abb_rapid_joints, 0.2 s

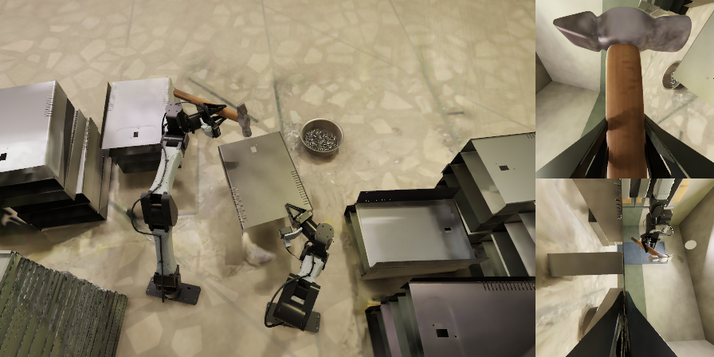R joints -13 72 25 51 -66 -87, 321 -146 235, 60 80 3, -2 -2 100, 3. L joints 6 121 121 0 59 74, 574 148 400, 61 -79 0, -23 -17 -96, 39. Camera -258 -193 1364, 52 11 -85, 21 -98 0
T_ROB_R: MoveAbsJ [-12.7,72.4,25.3,50.9,-65.7,-86.8], vmax, fine, tool0;
T_ROB_R: g_MoveTo 2.8;
T_ROB_L: MoveAbsJ [6.5,121.1,121.0,-0.2,58.8,73.6], vmax, fine, tool0;
T_ROB_L: g_MoveTo 39.0;

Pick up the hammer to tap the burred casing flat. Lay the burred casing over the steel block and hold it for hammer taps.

T_ROB_R: MoveAbsJ [-12.7,72.5,25.1,47.2,-68.1,-86.3], vmax, fine, tool0;
T_ROB_R: g_MoveTo 0.0;
T_ROB_L: MoveAbsJ [6.1,123.8,122.9,-0.2,58.9,73.4], vmax, fine, tool0;
T_ROB_L: g_MoveTo 0.0;
